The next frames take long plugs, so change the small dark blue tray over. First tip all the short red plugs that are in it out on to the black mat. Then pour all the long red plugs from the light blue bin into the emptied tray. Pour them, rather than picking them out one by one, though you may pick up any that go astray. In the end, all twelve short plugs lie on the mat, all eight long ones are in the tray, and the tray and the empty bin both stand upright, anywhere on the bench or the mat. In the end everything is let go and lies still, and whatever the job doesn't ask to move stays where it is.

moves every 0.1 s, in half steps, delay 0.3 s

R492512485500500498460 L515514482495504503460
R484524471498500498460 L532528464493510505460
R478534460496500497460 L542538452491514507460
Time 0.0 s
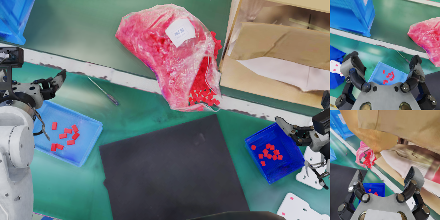C576 R578707305456524586589498546120e592694172 L429705325500560580600497502120e430698200

R476532458498500498460 L540542449489514506460
R478530460498500498470 L539538453491512507469
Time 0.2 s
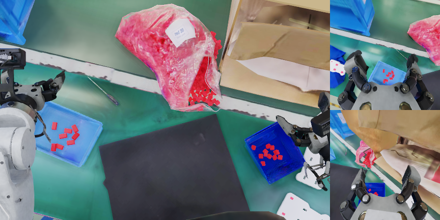C576 R577708303456524587589497546098e591693170 L431707323501561579600498500098e430698198

R477532462498500498485 L539538453491512507484
R478534460496500497500e491474466 L542540450489514506500
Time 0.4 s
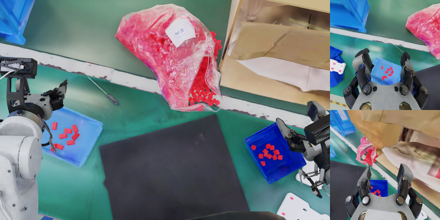C576 R575711299457525587589496546069e588691167 L435711318503564577600501495070e430699194

R479532462e495472469 L537538453491514507500
R479534462498500498500 L537540455491514509500
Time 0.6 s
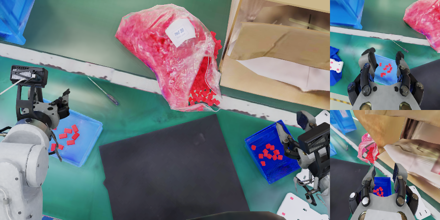C576 R573714295457526587589495545049e586689163 L439714313505566575600503491049e430699191

R480536461499500496500 L539544453489516508500
R482538461 L539542453487516506500
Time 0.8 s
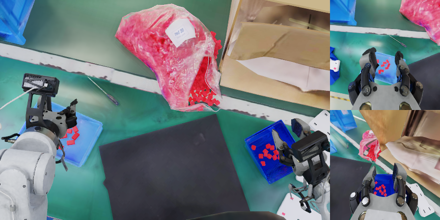C576 R570718291457527586589495546047e584686159 L444719308508569572599505485046e430699187

R481538463496500497500 L533542456487516508500
R483540467495500495500 L530540462488516510500
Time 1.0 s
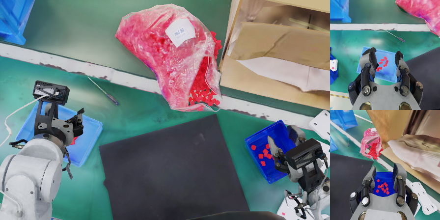C576 R569720288458527586589493546047e583685157 L447722304509572569598507481046e430699184

R484536471 L527536468489514508500
R489524478 L519526479493510505500
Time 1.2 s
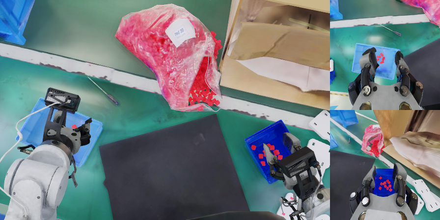C576 R567724285458528586589492546047e582682155 L451727300511575565596509475046e429699182

R493526483498502498500 L510522487493510505500
R496526487499502496500 L506522489493510505500
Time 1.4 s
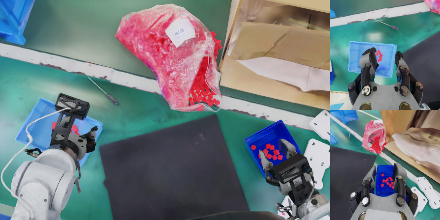C576 R565727282458530586588492546047e581681153 L454731296511578562594511469046e428698181

R494524489 L505516493493508503500
R495520491498500498500 L505514495495506503500
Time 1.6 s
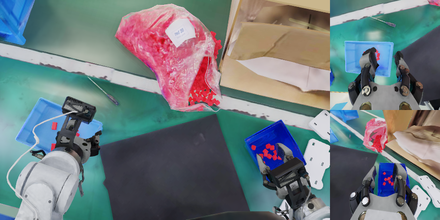C576 R564730280459530586589491546047e580680153 L456733294512580559593512465046e428698181

R497518491 L503512496495506503500
R497516491498500498500 L503512496495506503500
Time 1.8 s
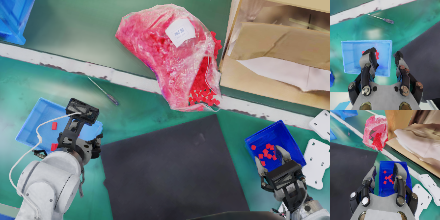C576 R564732279459531586589490545047e580680152 L456735293513582556591512461046e427698181

R497516491 L503510496495504503500
R497516493498500498500 L505510497495504503500
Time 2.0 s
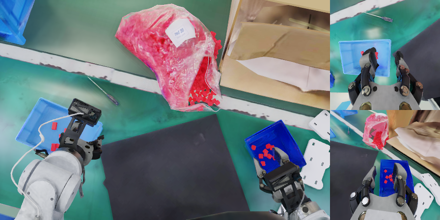C576 R563734278460531586588490545047e580679152 L457736293513582555591513460046e427698182

R497514493 L502508498e487494506
R499506496 L502504500e488494502
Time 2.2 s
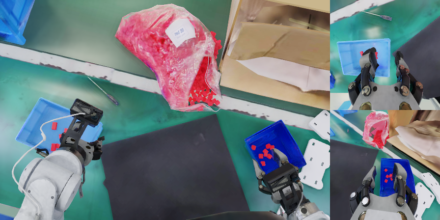C576 R563735277460532586588489546047e580679152 L457737293513583554590513458046e427698183

hold
hold
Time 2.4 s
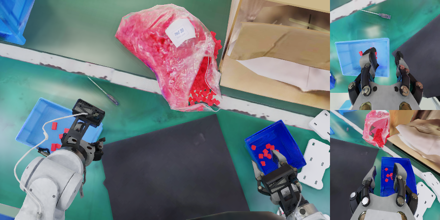C576 R563736277460533586588488546047e580679152 L457738292513584553589513457046e426698183

hold
hold
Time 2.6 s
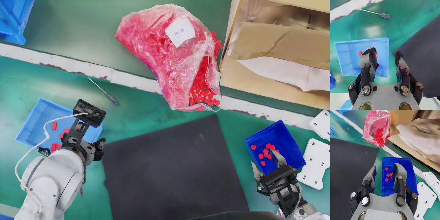C576 R563737277460533586588488546047e580679152 L457739292513584552589513457046e425697184

R501516496 L499514496
R501528494 L499526494
R499524496 L499526492
R498518500 L501522494
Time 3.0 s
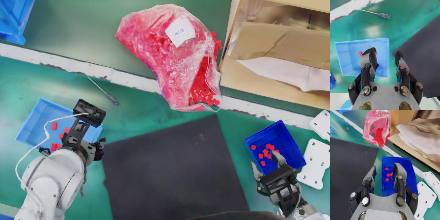C576 R563737276460533586588489546047e580679152 L457739292513584553589513457046e425697183

R500516502 L501520496
R500516502 L499522496
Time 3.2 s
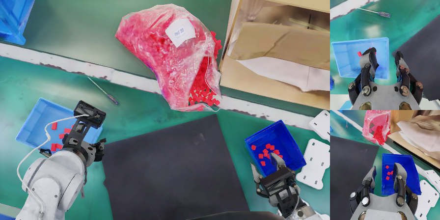C576 R563740276460533586588489545047e580680152 L457741292513584553589513457046e425697183

R500514502 L501518496
R498514502 L501518496
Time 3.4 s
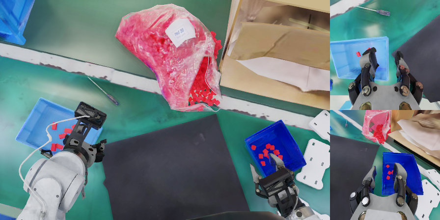C576 R563742275460533586588489545047e580680153 L457743292513584553589513457046e425697182

R498514502 L503518496
R498514502 L501518496
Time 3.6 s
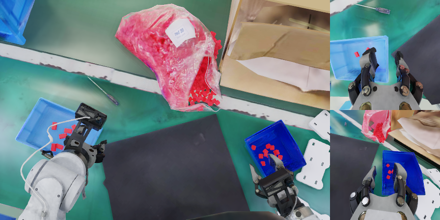C576 R563744275460533586588489545047e580681153 L457745292513584553589513457046e425697182

R500508502 L503510496
L502504498
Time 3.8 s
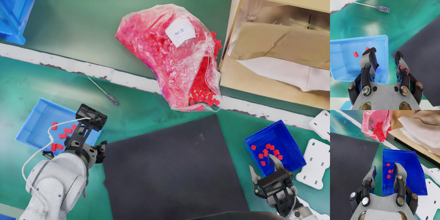C576 R563745275460533586588489545047e580682154 L457746292513584553589514457046e425697182

L502502498
hold
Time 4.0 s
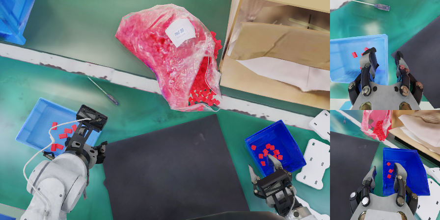C576 R563746275460533586588489545047e580682154 L457748291513584553589513457046e426697182

hold
hold
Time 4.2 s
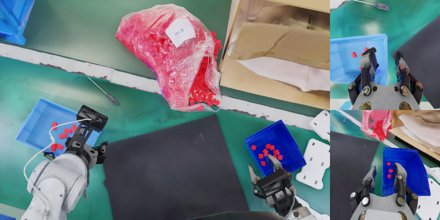C576 R563746275460533586588489545047e580682155 L457748291513584552589513457046e426697182

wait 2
R500500500500500500460
R500500500500500500460
R500500500500500500467
R500500500500500500487
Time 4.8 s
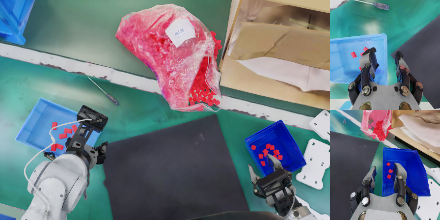C576 R563746276460533586588489546040e580682155 L457748291513584552589513457046e426697182

hold
hold
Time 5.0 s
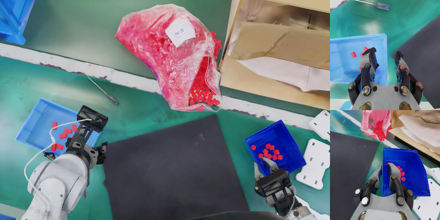C576 R563746276460533586588489546008e580682155 L457748291513584552589513457046e426697182

hold
R496476497495498507499
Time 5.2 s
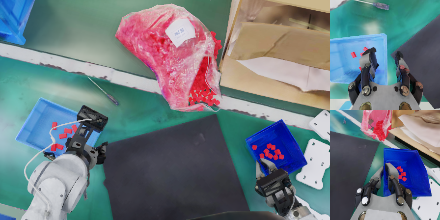C576 R563746276460533586588489546003e580682155 L457748291513584552589513457046e426697182

R493450493492496515499
R489436490490496525499
R488438488487496530499
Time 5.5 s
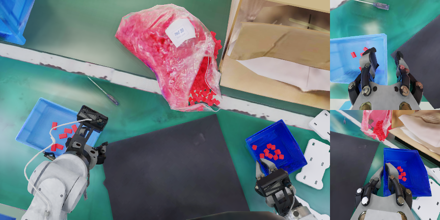C576 R562745275459534584588492546003e580682154 L457748291513584552589513457046e426697182

R486446486485496532499
R486454486485496532499
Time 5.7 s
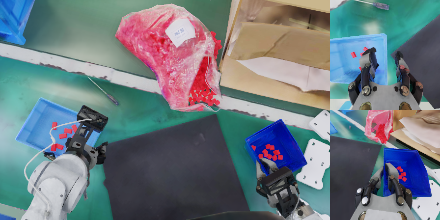C576 R561739274454533582588502548003e580680153 L457748291513584552589513457046e426697182

R486466488488496526499e535484495
R487474490489496521499e547482497
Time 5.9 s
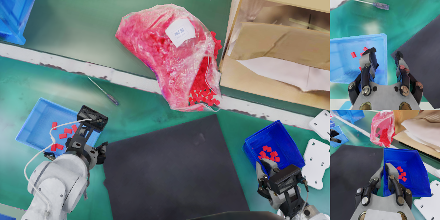C576 R559735273450532580586512549003e580679152 L457748291513584552589513457046e426697182

R489488490492496511499
R494494497
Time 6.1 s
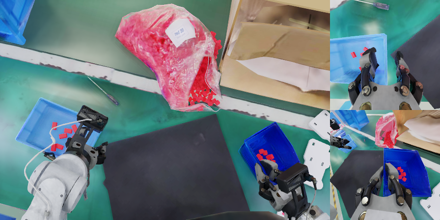C576 R558730272446530578584525549003e582678151 L457748291513584552589513457046e426697182

hold
R498496500
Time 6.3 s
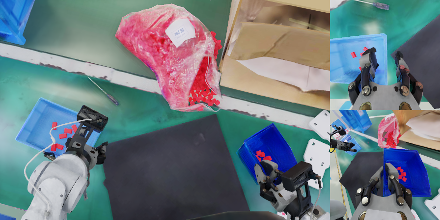C576 R557728271443530576581531549003e586676151 L457748291513584552589513457046e426697182

R500496500
hold
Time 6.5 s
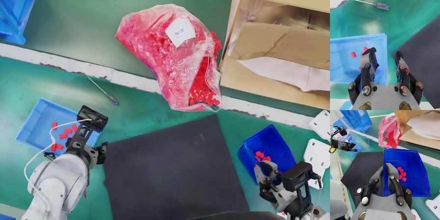C576 R557728271442530576581532549003e586676151 L457748291513584552589513457046e426697182

hold
hold
hold
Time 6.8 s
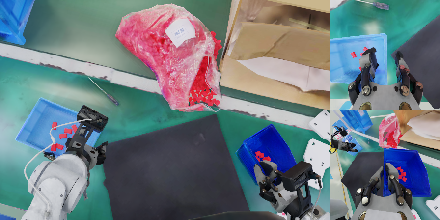C576 R557728271442530576581532549003e587676151 L457748291513584552589513457046e426697182

R493492495495498509499 L500500500500502500460
R487486492491496519499 L500500500500502500460
R480484487486496524499 L498500500500500500468
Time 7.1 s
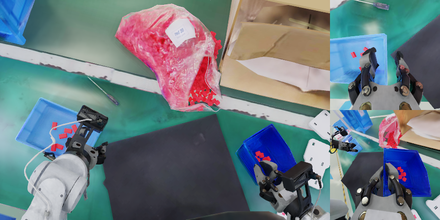C576 R557728271442530576581532549003e587676151 L457748291513584552589513457046e426697182

R476484484481496530499e546486505 L498500502500500500487
R472484484479496531499e551486508
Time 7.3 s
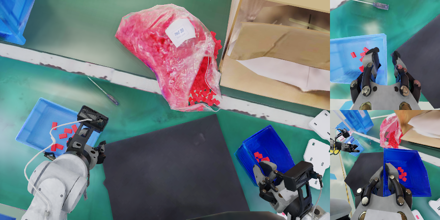C576 R556727270440529575579538549003e588675151 L457748291513584552589513456023e426697182

R470490481479494531499
R470490483479494531499
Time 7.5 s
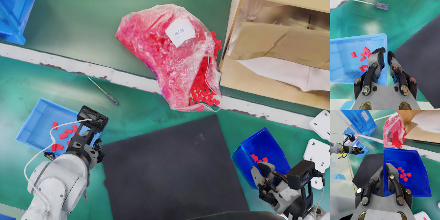C576 R554725269437526573574549547003e590675151 L457748291513584552589513456005e426697182

R472496486479496531499
R472498486477496531499
